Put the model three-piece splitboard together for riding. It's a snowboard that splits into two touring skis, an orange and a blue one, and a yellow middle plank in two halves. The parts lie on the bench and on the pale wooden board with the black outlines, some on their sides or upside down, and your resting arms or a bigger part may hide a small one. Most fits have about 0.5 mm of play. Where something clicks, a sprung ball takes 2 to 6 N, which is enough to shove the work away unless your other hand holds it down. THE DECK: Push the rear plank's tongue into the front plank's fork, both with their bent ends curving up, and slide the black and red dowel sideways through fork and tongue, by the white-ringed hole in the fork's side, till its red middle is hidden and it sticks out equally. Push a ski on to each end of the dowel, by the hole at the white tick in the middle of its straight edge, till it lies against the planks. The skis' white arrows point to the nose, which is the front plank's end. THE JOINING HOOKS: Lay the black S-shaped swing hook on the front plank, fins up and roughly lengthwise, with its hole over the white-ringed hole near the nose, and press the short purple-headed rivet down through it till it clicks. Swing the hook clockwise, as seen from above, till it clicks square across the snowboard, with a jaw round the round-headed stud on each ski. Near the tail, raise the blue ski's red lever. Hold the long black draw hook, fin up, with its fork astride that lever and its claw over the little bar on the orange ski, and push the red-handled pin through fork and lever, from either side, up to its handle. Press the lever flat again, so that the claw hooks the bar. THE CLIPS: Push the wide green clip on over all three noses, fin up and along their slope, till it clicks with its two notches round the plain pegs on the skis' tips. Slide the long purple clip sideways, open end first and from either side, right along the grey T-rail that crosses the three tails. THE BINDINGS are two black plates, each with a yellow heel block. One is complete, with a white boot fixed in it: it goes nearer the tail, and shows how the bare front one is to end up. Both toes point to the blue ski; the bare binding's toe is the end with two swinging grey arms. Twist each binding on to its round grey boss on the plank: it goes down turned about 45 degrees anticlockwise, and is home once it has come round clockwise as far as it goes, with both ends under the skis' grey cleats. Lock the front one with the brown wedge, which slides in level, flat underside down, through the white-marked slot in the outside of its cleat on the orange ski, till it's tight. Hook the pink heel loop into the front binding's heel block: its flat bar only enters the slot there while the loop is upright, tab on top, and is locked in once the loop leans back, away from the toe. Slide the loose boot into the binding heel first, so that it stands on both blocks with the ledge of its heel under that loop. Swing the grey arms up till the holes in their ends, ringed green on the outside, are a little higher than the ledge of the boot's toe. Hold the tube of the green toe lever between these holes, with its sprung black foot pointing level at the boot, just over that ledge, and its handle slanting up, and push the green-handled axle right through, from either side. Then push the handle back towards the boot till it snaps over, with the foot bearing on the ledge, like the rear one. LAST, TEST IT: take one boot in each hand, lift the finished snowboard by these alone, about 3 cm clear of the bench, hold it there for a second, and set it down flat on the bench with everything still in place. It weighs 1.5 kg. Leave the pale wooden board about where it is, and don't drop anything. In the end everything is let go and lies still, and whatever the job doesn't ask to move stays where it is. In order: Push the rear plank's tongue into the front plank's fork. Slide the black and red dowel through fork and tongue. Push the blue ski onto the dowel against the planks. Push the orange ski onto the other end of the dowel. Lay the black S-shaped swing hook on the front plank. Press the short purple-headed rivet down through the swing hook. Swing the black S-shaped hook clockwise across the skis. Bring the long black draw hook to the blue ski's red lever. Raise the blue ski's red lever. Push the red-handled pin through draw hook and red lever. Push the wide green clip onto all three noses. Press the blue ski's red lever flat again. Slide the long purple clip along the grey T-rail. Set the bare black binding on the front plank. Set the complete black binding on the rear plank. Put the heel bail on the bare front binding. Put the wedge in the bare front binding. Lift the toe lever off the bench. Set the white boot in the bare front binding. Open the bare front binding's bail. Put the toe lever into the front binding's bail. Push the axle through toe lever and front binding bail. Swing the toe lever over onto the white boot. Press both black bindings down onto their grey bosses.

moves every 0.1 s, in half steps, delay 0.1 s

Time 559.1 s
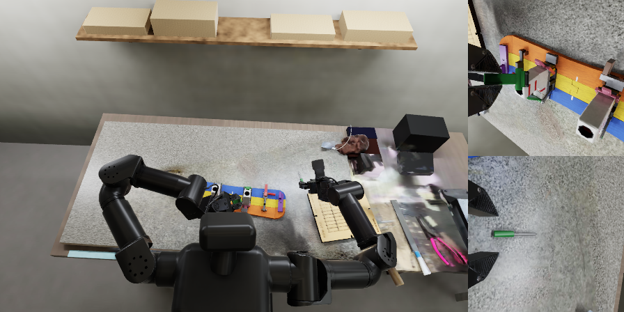C558 R592821413490583555598499519044e616748302 L506784372548576545474463590015e402710358

R495524514500500500485
R495522516500500500491
R495522514500500502494
R497522514
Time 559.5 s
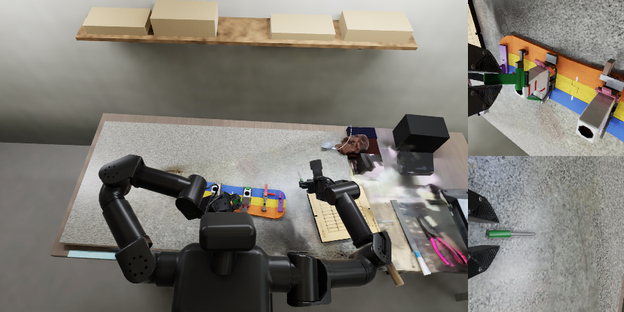C558 R591825416490583555598499519029e614751304 L506784372548576545474463590015e402710358

R497524514
R493522517
R495514510
R496506506
